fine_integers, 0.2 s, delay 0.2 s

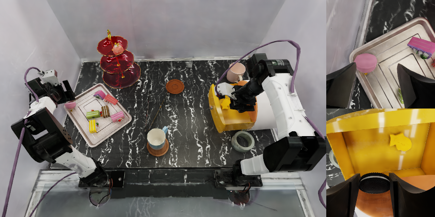R 259 -295 216, 11 25 -96, 99 1 11, 46. L 394 523 122, 80 12 -59, 21 -97 8, 68. Camera -125 9 848, 51 2 -86, 0 -100 -2
25904,-29497,21626,-21066,-21564,-3938,4612,39385,52256,12161,-27582,-3498,-14046,6753

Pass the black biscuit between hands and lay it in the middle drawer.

25906,-29506,21622,-21066,-21564,-3938,0,39644,54235,9521,-26730,-3643,-13934,6670
